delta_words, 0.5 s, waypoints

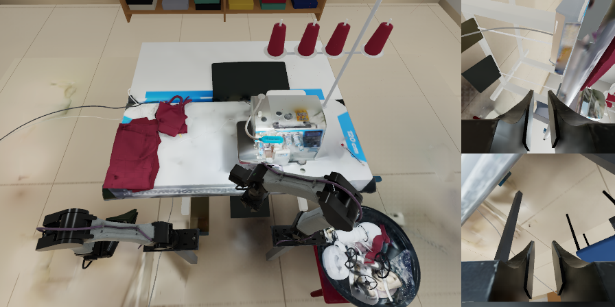R 92 915 292, 7 99 8, 79 -1 -61, 24. L -413 1030 296, 5 39 92, -1 -92 39, 19. Camera 971, 1 86 51, 100 -2 0

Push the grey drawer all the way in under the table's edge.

R tipaway 0 open 1 L up 9 near 26 tipnear 7 tipleft 2 open 11
